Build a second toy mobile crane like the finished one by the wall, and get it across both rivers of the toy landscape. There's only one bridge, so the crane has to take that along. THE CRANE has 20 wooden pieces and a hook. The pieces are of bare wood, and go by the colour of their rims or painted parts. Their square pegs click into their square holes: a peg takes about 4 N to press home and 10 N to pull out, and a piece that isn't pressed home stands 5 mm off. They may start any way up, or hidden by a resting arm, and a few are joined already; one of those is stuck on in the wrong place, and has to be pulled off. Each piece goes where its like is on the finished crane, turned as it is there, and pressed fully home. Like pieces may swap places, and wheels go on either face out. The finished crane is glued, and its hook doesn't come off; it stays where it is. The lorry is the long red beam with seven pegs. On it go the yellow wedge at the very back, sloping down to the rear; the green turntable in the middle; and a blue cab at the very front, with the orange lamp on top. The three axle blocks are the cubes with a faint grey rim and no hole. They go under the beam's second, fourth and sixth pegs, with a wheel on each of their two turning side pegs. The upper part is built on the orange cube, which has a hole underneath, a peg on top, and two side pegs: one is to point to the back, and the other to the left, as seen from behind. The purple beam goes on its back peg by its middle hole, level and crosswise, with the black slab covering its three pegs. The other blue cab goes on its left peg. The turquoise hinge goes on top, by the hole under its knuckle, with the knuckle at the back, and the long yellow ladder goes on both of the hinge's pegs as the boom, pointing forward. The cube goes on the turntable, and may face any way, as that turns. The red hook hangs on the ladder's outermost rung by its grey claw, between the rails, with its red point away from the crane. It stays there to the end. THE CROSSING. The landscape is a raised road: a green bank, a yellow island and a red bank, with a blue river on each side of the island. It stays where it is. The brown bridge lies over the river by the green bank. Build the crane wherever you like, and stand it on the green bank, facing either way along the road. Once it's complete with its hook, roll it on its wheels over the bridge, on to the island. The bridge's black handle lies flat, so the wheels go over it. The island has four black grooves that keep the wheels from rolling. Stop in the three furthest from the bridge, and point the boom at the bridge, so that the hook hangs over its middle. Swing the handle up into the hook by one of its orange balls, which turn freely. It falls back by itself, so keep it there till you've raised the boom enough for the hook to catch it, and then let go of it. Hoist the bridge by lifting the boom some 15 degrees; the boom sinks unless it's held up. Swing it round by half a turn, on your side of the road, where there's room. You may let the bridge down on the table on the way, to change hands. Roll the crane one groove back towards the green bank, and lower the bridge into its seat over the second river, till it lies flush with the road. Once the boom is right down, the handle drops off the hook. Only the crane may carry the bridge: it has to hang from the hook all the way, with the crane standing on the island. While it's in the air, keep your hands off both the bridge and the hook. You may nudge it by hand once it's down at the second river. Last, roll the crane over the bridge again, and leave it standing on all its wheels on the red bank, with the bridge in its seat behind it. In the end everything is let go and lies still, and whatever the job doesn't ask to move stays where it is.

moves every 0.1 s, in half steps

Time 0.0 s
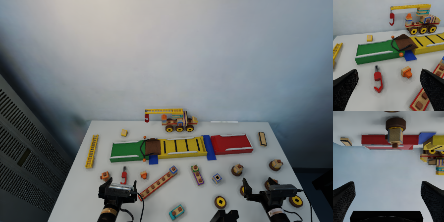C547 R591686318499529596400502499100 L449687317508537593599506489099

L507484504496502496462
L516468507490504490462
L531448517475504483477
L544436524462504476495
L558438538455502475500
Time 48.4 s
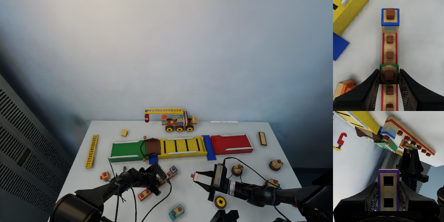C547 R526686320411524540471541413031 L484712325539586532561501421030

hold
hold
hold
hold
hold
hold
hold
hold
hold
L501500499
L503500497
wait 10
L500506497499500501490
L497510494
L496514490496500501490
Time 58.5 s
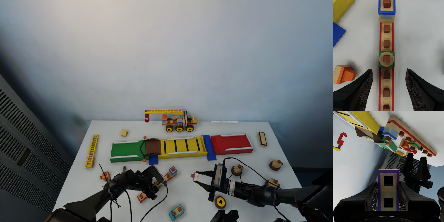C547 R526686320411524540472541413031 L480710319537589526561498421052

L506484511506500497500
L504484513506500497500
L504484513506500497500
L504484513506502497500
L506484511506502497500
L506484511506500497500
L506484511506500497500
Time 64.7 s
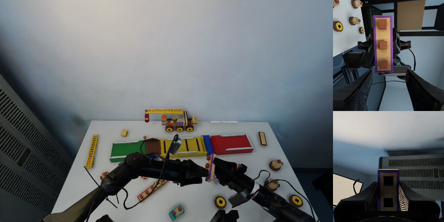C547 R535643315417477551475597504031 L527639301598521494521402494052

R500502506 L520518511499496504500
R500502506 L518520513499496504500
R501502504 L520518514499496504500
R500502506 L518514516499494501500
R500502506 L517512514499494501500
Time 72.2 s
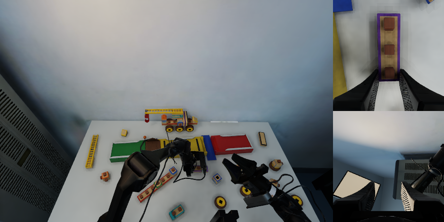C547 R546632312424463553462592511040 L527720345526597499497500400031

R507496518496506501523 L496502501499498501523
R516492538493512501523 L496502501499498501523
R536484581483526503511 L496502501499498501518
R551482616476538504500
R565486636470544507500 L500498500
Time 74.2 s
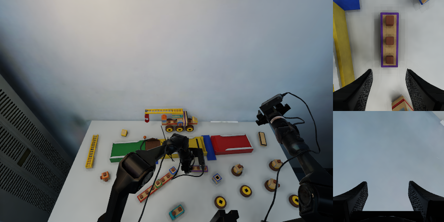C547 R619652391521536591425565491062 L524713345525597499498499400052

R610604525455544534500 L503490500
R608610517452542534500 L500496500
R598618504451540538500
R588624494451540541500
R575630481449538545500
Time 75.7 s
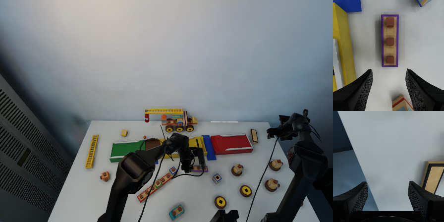C547 R650709386505597525402500520062 L524712346525597499498500400052

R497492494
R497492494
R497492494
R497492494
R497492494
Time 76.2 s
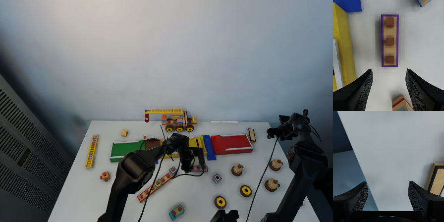C547 R650709386505597525402500520062 L524712346525597499498500400052

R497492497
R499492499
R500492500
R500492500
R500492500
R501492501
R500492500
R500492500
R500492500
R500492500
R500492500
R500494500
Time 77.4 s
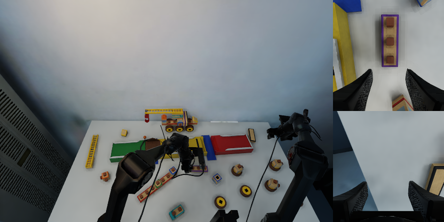C547 R650708386505597525402500520062 L524712346525597499498500400052

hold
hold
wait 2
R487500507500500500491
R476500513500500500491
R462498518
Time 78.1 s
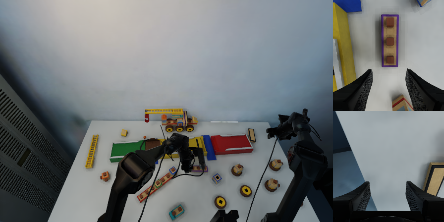C547 R648708387505597525402500519054 L524712346525597499498500400052

R455498523
R459498521501502499500
R469498517
R477498514
R487500510
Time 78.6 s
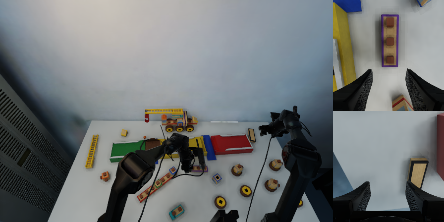C547 R639707390504597525402499519054 L524712346525597499498500400052

R489500509
R489500509501504499500
R487500510
R489500511
R492500509
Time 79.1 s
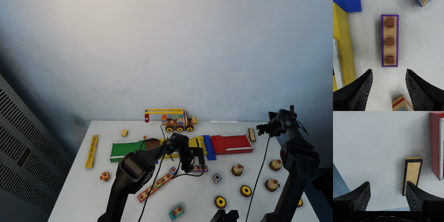C547 R637707391504597525402499521054 L524712346525597499498500400052

R496500507
R500500506
R503500506
R504500504
R504500504
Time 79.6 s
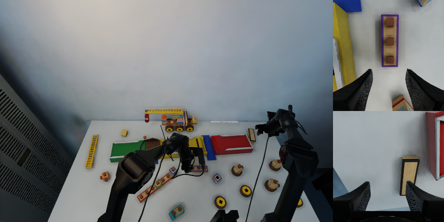C547 R636707392505597525402499521054 L524712346525597499498500400052

R504500504
R504500504
R504500504
R504500504
R503500503
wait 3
R489504509
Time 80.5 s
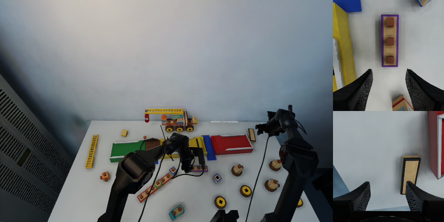C547 R636707392505597525402500521054 L524712346525597499498500400052

R477508514
R460518526
R446528531
R453528527
R470534521
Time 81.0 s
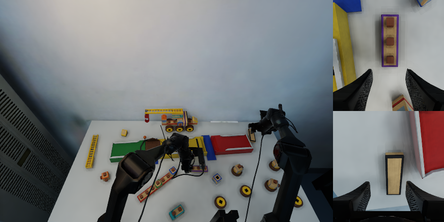C547 R628710397505597525402500520054 L524712346525597499498500400052

R486538517
R496536513
R499534510
R500530508
R500526508
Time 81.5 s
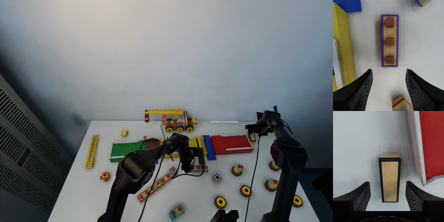C547 R627716399506597525402500521054 L524712346525597499498500400052

R499524507
R500518506
R500518506
R500520506
R499518504
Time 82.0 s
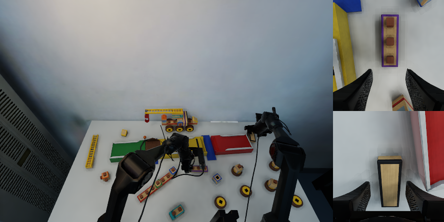C547 R627719400506597525402500521054 L524712346525597499498500400052

R497512503
R499508501
R499506501499500501460
R499506501499500501460
R499506501499500501463
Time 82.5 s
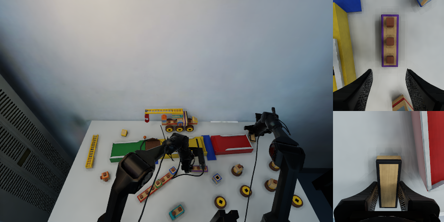C547 R627720400506596526402500521031 L524712346525597499498500400052

R499508499499500501471
R497508497499500501471
R497508497497500500471
R497508497
R497508497
R499508496
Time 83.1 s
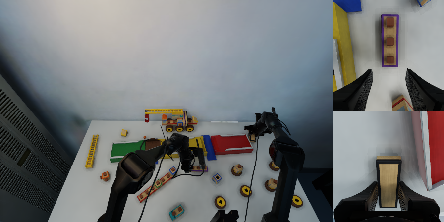C547 R627720401506596526402500521031 L524712346525597499498500400052

R497508497
R497508497
R500508497
R500508497
R499508496
R497508497
R497508497
R497508497
R497508497
R500508497
R500508497
R500506497
R500506497
R499506499
R497506497
R497506497
R500506497
R500506497
R500506497
R500506497
R500506497
R497506497
R497500497 L493494504510498499500
R499494496 L484486510518494496500
R499466496500498500490 L470474521538488490500
R499438496 L462462533554482486500
R472416497504488499490 L458456531562484480500
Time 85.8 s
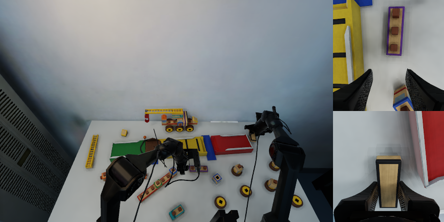C547 R627716400506597525402501521031 L517708347529594519505518402052

R445402499508478497490 L462452524564486476500
R401420492508458497490 L467448507561494470500
R364448483503442497490 L476442493559498466500
R347468472500434500490 L483444472554504463500
R342472469500432500490 L487448456548510460500
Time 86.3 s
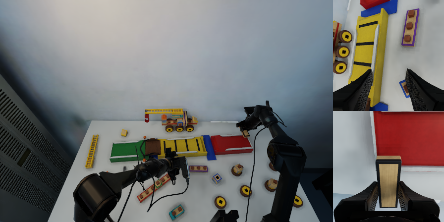C547 R605703397500596528401503488031 L508699344543573553516552416052

R347470461503432500490 L487488439530516465500
R351468454506432500490 L491526424514520469500
R356468444506432500490 L498536434503518477500
R360470437508432500490 L500526455500512483500
R364472427508432500490 L506508480500506489500
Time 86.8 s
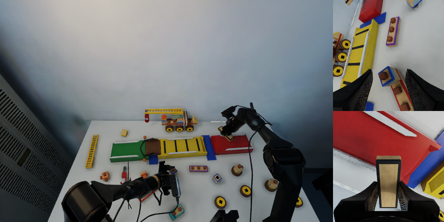C547 R575698386487596526418505443031 L505704332558561554516556419052

R367474418507432501490 L508502491500504492500
R372476410507430501490 L507500499
R378476401508430503490 L508500500
R388492397506430500490 L507502499
R397508394503432500490 L506502500
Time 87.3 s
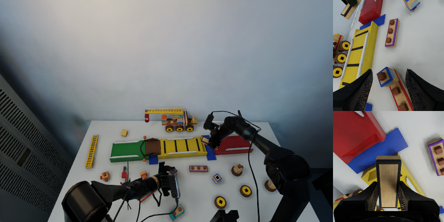C547 R550695367476595520456508410031 L505704331560560553516556419052

R409540393493434499490 L506502500
R418564393487436499490 L507502499
R436572405486448497490 L507502499
R452574421487458499490 L507502499
R472556452492476500490 L507502499
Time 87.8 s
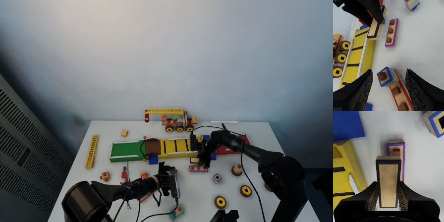C547 R536707347474597503495501400031 L505703331560560553516556419052

R484538476496488501490 L507502499
R491520492 L507502499
R496510496 L506502500
R497506494 L504500499
R497506492
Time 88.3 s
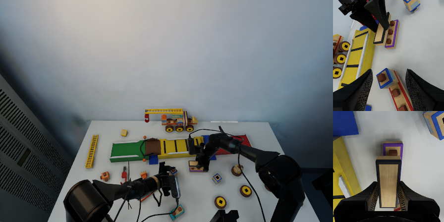C547 R535710346474597502498501400031 L505704331560559553516556419052

R497506492
R497504492
R497504494
R497504494
R496504493
R496504493
R496504493
R497504494
R497504494
R497504494
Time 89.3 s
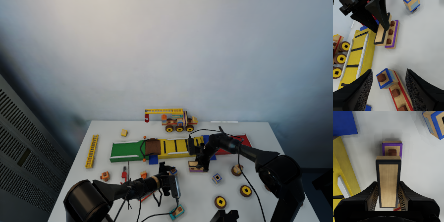C547 R535710346474597501498501400031 L506704331561559553517556419052

R499504493
R500504494
R499504496
R499502496
R499502496
R499502496
R499502496
R499502496
R499502496
R500502497
hold
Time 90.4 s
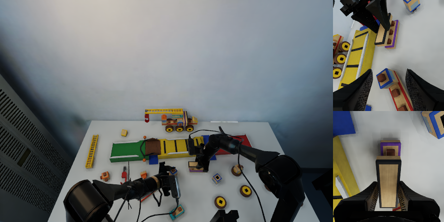C547 R535710346474596501498500400031 L506704331561559553517556419052

hold
R504506496
R508508494497498500490
R513510493
R511506497
R510508499
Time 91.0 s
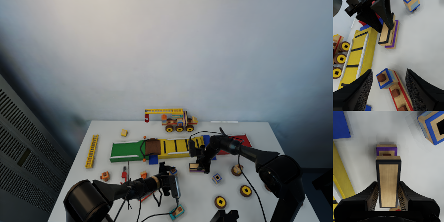C547 R536712344474596499499499400031 L506704331561559553517556419052

R507506501501498501490
R506504503
R504502504
R504500504
R503500503
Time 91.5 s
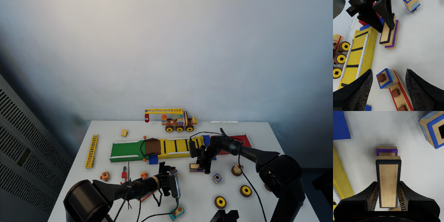C547 R536713344473596499501499400031 L506704331561559553517556419052

R503500503
R503500503
hold
R503500503
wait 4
R501500501501502499490
R500502503
hold
hold
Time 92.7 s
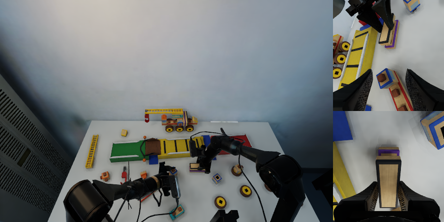C547 R537713345473596500500500400031 L506704331561559553517556419052

hold
hold
R501500499
hold
hold
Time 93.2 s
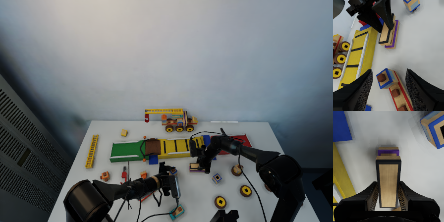C547 R537713345473596500499500400031 L506704331561559553517556419052

hold
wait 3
R500504500
R500510500
R503514494497500497490
R507518490494500497490
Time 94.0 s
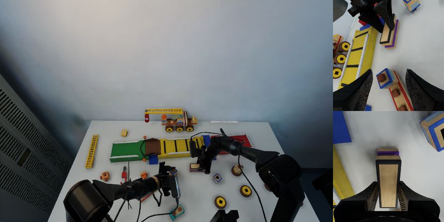C547 R537714344474596500499499400031 L506704331561559553517556419052

R510518487493500496490
R508518486493500496490
R507520487493498496490
R510524484492498494490
R511528483492498494490
R511528483492498494490
R511526483492498494490
R510526482492498494490
R510526482492498494490
R511526483492498494490
R511526483492498494490
R511526483492498494490
R511526483492498494490
R514536477489498492490
R518546473487498490490
R518544473487498490490
R521550470484498490490
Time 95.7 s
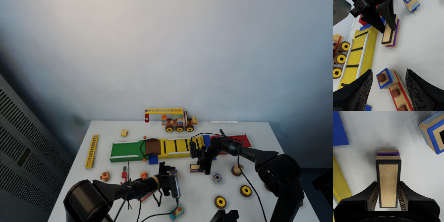C547 R537715344474597499499499400031 L506704331561559553517556419052

R524554467483498489490
R525558466482496487490
R524558465482496487490
R525560463482496487490
R527562462482496487490
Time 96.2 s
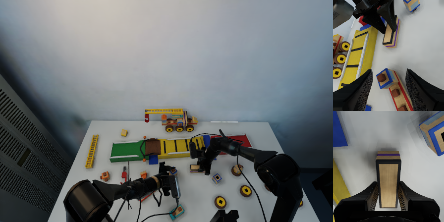C547 R537716344475597499499498400031 L506704331561559553517556419052

R527564459480496486490
R527564459480496486490
R527564459480496486490
R528562460480496486490
R528562460480496486490
R528562460480496486490
R528564460480496486490
R528564460480496486490
R528562460480496486490
R530566459480496486490
R531568457480496486490
R532572453480496483490
R534574452480496483490
R535576450480496483490
R537576452480496483490
R537572452477496483490
R537572452475496483490
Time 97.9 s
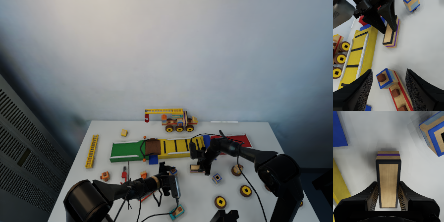C547 R537716344475597500499500400031 L506704331561559553517556419052

R535572450475496483490
R535572450475496483490
R534572452476496485490
R534572452476496485490
R534572452476496485490
R534572452476496485490
R534572452476496485490
R535572450475496483490
R530562456479496484490
R524554465482498487490
R514532480490498493490
R506510494496500499490
R503512494496500499524
R501508496497500500524
R501508496496500499519
hold
R501498501
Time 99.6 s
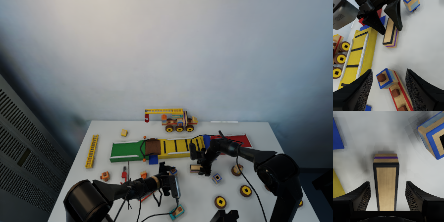C547 R538717343475597499499498400053 L506704331561559553517556419052

R503494500
R506474500
R510456501
R513446504
R513448507
R510464504
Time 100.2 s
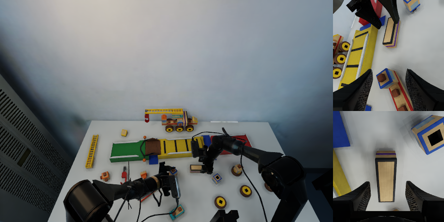C547 R539711343476597498499498400053 L506704331561559553517556419052

R506478503
R503488503
R501490504
R501490504
R501490504
R501490504
R501490504
R501490504
R501490504
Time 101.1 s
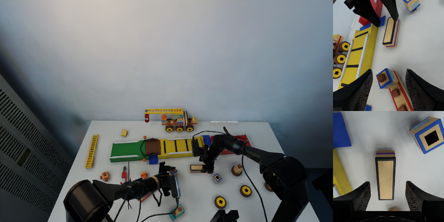C547 R540709343475597498499498400053 L506704331561559553517556419052

R501492504
R500496503
hold
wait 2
L483498514499492504509
L468494527497482506509
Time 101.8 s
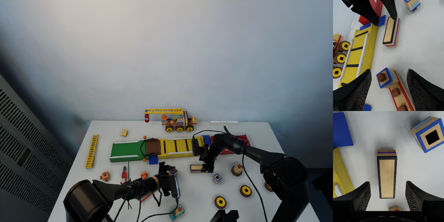C547 R540709343475597498499498400053 L505704331559560553517555419058

L429488554493464510500
L401476577490448513500
L391472598484438513500
L393472608480436511500
L397476615476438510500
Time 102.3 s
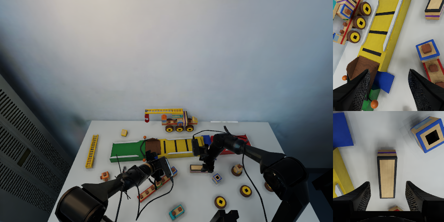C547 R540709343475597498499498400053 L485700349532569565541551425061

L400484618473438507500
L394490612466438503500
L390490605463436497500
L383490592459438493500
L380488584458440489500
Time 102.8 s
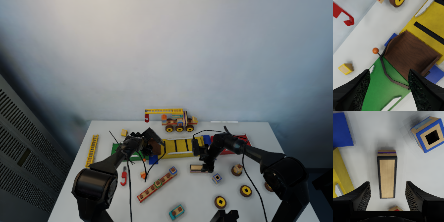C547 R540709343475597498499498400053 L463698373504584555572536440061

L380492575459444485500
L381494571460448480500
L397512575465458479500
L410528582470466476500
L420544581474474477500
